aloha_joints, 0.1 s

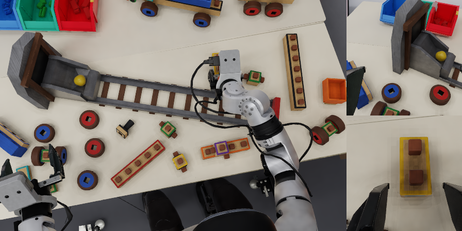R joints -55 -23 13 20 68 58 -51, 420 -121 51, 71 -7 -70, -9 -100 0, 48. L joints -4 55 73 -32 -97 85 26, 244 329 231, 95 17 -28, 18 -98 1, 82. Camera 138 62 822, 23 -4 -97, -17 -98 0
[-0.071, 0.967, 1.276, -0.563, -1.690, 1.484, 0.453, 1.00, -0.966, -0.397, 0.234, 0.344, 1.194, 1.007, -0.886, 0.59]

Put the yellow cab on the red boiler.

[-0.071, 0.967, 1.276, -0.563, -1.690, 1.484, 0.453, 1.00, -0.986, -0.390, 0.262, 0.419, 1.151, 0.967, -0.827, 0.58]
